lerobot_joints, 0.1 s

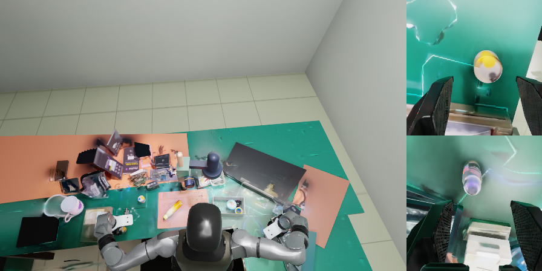R joints -67 -119 99 2 -4 -55 44, 96 -324 88, -11 16 -98, 84 55 -1, 44. L joints 52 74 42 16 0 -25 -73, 67 405 57, 3 -8 -100, -96 -29 0, 51. Camera -91 17 1199, 53 2 -85, 7 -100 2
{"right_j1.pos": -66.6, "right_j2.pos": -118.9, "right_j3.pos": 98.6, "right_j4.pos": 2.3, "right_j5.pos": -3.8, "right_j6.pos": -55.2, "right_j7.pos": 43.7, "right_grip.pos": 54, "left_j1.pos": 52.1, "left_j2.pos": 73.5, "left_j3.pos": 42.3, "left_j4.pos": 15.6, "left_j5.pos": -0.4, "left_j6.pos": -25.4, "left_j7.pos": -72.9, "left_grip.pos": 62}

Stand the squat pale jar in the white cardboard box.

{"right_j1.pos": -65.6, "right_j2.pos": -119.0, "right_j3.pos": 100.9, "right_j4.pos": 6.8, "right_j5.pos": -3.6, "right_j6.pos": -58.0, "right_j7.pos": 41.0, "right_grip.pos": 53, "left_j1.pos": 51.5, "left_j2.pos": 74.3, "left_j3.pos": 40.7, "left_j4.pos": 17.8, "left_j5.pos": 1.9, "left_j6.pos": -27.7, "left_j7.pos": -71.4, "left_grip.pos": 61}
